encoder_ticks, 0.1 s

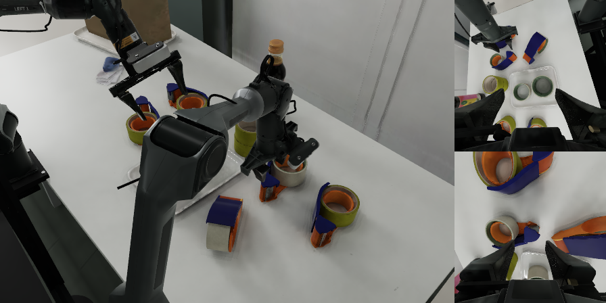R joints 17 115 -92 2 64 101, 414 -176 109, 14 4 -99, -99 -7 -14, 58. L joints -29 89 -80 -27 63 77, 286 36 235, 14 -51 -85, -96 13 -24, 99. Camera -74 -582 749, 48 54 -69, 75 -66 0
2241,3358,1003,2072,2771,3197,58,1720,3062,1143,1737,2767,2926,99

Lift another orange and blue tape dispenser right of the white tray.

2240,3365,1001,2073,2772,3196,58,1720,3062,1143,1737,2767,2926,100
